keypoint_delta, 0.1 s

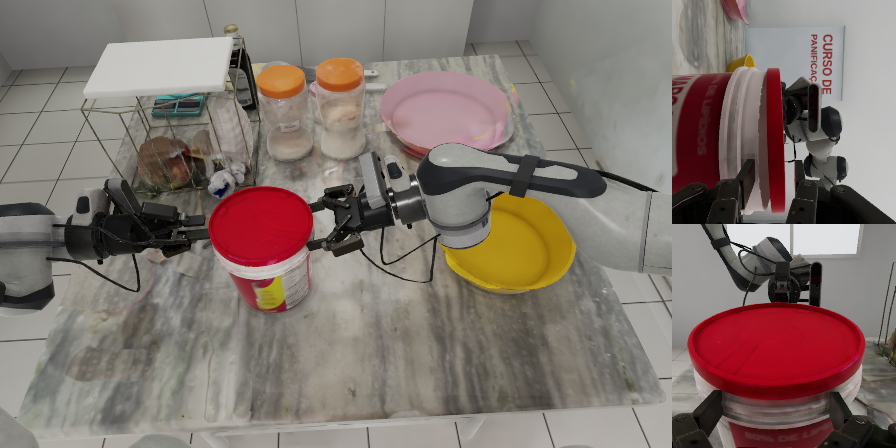R -84 682 547, -96 25 -9, -9 0 100, 88. L -275 649 528, 100 -1 8, -1 -100 0, 37. Camera 861, -3 78 63, 100 4 0

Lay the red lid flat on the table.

R502500501 L514499500500512505500492504
